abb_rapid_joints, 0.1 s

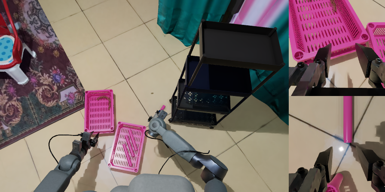R joints -31 77 -31 71 102 -5 61, 528 -17 90, 40 3 -92, -45 -87 -22, 37. L joints 94 -35 -21 -100 -53 8 -1, 397 344 169, 73 -22 -65, -20 -97 10, 37. Camera 68 50 1516, 41 1 -91, 6 -100 2
T_ROB_R: MoveAbsJ [-31.4,77.2,-30.8,70.8,101.8,-4.8,61.3], vmax, fine, tool0;
T_ROB_R: g_MoveTo 37.1;
T_ROB_L: MoveAbsJ [94.4,-34.5,-21.2,-100.5,-52.6,7.7,-0.8], vmax, fine, tool0;
T_ROB_L: g_MoveTo 36.6;

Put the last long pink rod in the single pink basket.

T_ROB_R: MoveAbsJ [-30.1,79.3,-30.0,64.2,102.0,-4.6,59.0], vmax, fine, tool0;
T_ROB_R: g_MoveTo 37.6;
T_ROB_L: g_MoveTo 38.3;
